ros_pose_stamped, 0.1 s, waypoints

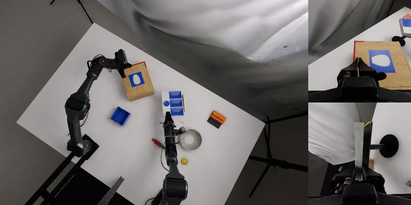R 435 -32 134, 81 57 -15, -13 -7 -99, 15. L 560 328 147, 53 -44 -72, -64 -77 -1, 0. Camera 276 -30 1187, 16 10 -98, 54 -84 0
right_pose: {position: {x: 0.4350, y: -0.0316, z: 0.1337}, orientation: {x: -0.669, y: 0.355, z: -0.298, w: 0.581}}
right_gripper: {position: 0.0149}
left_pose: {position: {x: 0.5604, y: 0.3278, z: 0.1470}, orientation: {x: 0.872, y: -0.318, z: 0.351, w: 0.125}}
left_gripper: {position: 0.0000}

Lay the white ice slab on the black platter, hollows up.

right_pose: {position: {x: 0.4347, y: -0.0345, z: 0.1471}, orientation: {x: -0.659, y: 0.344, z: -0.306, w: 0.594}}
right_gripper: {position: 0.0000}
left_pose: {position: {x: 0.5609, y: 0.3283, z: 0.1472}, orientation: {x: 0.873, y: -0.312, z: 0.354, w: 0.123}}
